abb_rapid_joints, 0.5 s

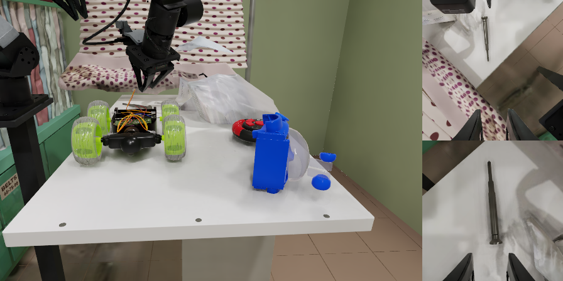R joints 50 147 136 -68 -29 -81, 286 230 71, -25 44 -86, 74 66 12, 27. L joints 53 55 64 -89 23 101, 138 304 220, 41 -10 -90, -70 -66 -25, 21. Camera 332 -467 195, 14 92 -36, 99 -14 3
T_ROB_R: MoveAbsJ [49.6,147.0,136.4,-68.2,-28.9,-81.5], vmax, fine, tool0;
T_ROB_R: g_MoveTo 27.4;
T_ROB_L: MoveAbsJ [53.4,55.0,64.4,-89.0,23.1,100.6], vmax, fine, tool0;
T_ROB_L: g_MoveTo 20.8;

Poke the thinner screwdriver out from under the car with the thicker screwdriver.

T_ROB_R: MoveAbsJ [50.0,149.7,137.7,-67.0,-28.2,-85.9], vmax, fine, tool0;
T_ROB_R: g_MoveTo 27.3;
T_ROB_L: g_MoveTo 20.3;
